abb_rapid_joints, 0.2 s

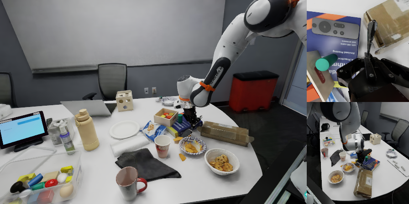R joints -21 42 19 -113 -47 145 -56, 568 -46 63, -4 -23 -97, -100 1 4, 7. Camera 18 590 630, 77 -48 -42, -56 -83 -7
MoveAbsJ [-20.6,42.5,18.5,-113.5,-46.5,144.6,-55.8], vmax, fine, tool0;
g_MoveTo 6.6;

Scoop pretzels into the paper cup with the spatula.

MoveAbsJ [-22.7,44.5,20.4,-112.3,-43.4,144.8,-57.5], vmax, fine, tool0;
g_MoveTo 0.3;
